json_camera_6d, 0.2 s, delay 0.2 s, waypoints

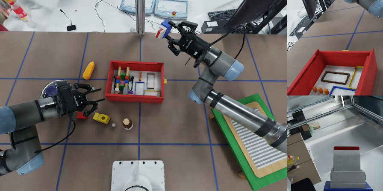R 97 -267 544, -83 -56 4, 33 -55 -77, 50. L -190 -2 590, 70 -24 68, 35 94 -2, 41. Camera 788, 1 -36 -93
{"right": {"position": [0.097, -0.267, 0.544], "rotation": [-0.451, 0.621, -0.642, 0.332, -0.551, -0.766], "gripper": 0.050}, "left": {"position": [-0.190, -0.002, 0.590], "rotation": [0.630, -0.247, -0.736, 0.346, 0.938, -0.019], "gripper": 0.041}}

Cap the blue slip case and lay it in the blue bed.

{"right": {"position": [0.097, -0.268, 0.544], "rotation": [-0.449, 0.621, -0.642, 0.334, -0.549, -0.766], "gripper": 0.010}, "left": {"position": [-0.197, 0.000, 0.590], "rotation": [0.633, -0.273, -0.724, 0.369, 0.929, -0.027], "gripper": 0.042}}
